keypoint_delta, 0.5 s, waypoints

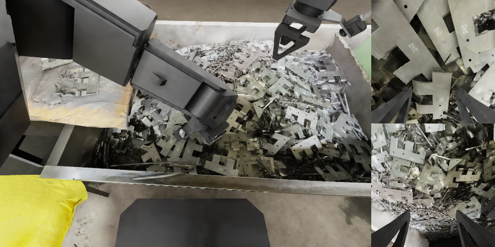R 236 257 369, -7 100 5, -52 1 -85, 65. L 40 443 227, -17 99 -1, -63 -9 77, 61. Base. Camera 503, 0 86 51, 100 0 0

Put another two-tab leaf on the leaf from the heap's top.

R500500500503500504498500496 L498503499502499496498499504 B500500500
